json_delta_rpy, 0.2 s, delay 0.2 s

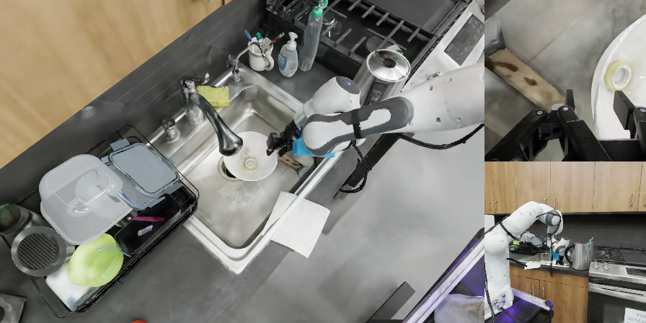R 675 28 68, 22 38 -90, 44 78 44, 45. Camera 371 430 977, 34 -29 -89, -64 -77 1

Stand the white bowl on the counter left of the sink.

{"arm": {"position": {"x": 0.9, "y": 0.0, "z": -0.1}, "grip": 0.45}}
